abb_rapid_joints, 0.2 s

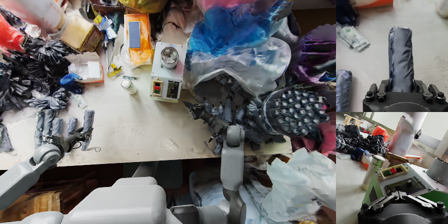R joints 94 -49 -127 101 20 16 -60, 442 -261 218, 60 76 -24, 77 -48 42, 0. L joints 17 4 51 -127 -95 28 -23, 323 302 106, 41 -19 -89, -23 -97 10, 48. Camera 337 -177 1082, 6 0 -100, -5 -100 0
T_ROB_R: MoveAbsJ [94.0,-49.0,-126.7,100.9,20.1,16.2,-59.6], vmax, fine, tool0;
T_ROB_R: g_MoveTo 0.0;
T_ROB_L: MoveAbsJ [17.4,3.6,50.9,-127.2,-94.9,28.2,-23.3], vmax, fine, tool0;
T_ROB_L: g_MoveTo 47.7;

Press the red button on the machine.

T_ROB_L: MoveAbsJ [18.4,4.5,51.9,-125.6,-94.3,28.1,-21.6], vmax, fine, tool0;
T_ROB_L: g_MoveTo 4.8;
